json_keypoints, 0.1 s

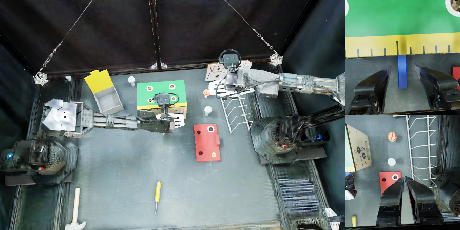R 135 -244 211, 31 -2 -95, -2 -100 1, 0. L 121 -8 47, 49 -1 -87, 0 -100 1, 46. Camera -287 -20 983, 42 -2 -91, -9 -100 -2
{"right": {"points": [98.1, -242.5, 325.2, 135.5, -234.5, 211.0, 135.1, -254.5, 211.2]}, "left": {"points": [62.0, -6.8, 151.5, 120.9, -40.5, 47.2, 120.7, 25.4, 46.7]}}

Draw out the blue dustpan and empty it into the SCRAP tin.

{"right": {"points": [98.0, -242.6, 325.2, 135.5, -234.4, 211.1, 135.0, -254.4, 211.3]}, "left": {"points": [69.5, -5.8, 137.5, 128.5, -38.0, 32.8, 128.9, 27.4, 33.3]}}
